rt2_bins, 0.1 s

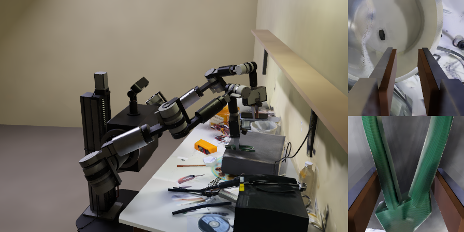R 631 -61 121, 17 2 -99, 7 -100 -1, 37. L 690 341 143, 14 -3 -99, -72 -69 -8, 16. Base. Head 1 43. Camera 760 -1687 866, -25 91 -34, 96 27 0

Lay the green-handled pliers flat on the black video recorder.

0 128 128 127 128 128 129 255 128 128 128 128 128 128 200 128 128 128 128 128
